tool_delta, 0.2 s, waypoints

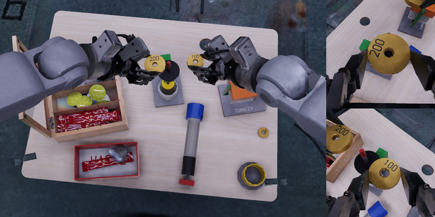R 87 882 391, -49 74 46, 69 0 72, 44. L -25 888 386, 58 74 32, 49 0 -87, 56. Camera 1165, 0 96 29, 100 0 0

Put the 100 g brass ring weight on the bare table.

R474506493498500502456 L515499522500500500459
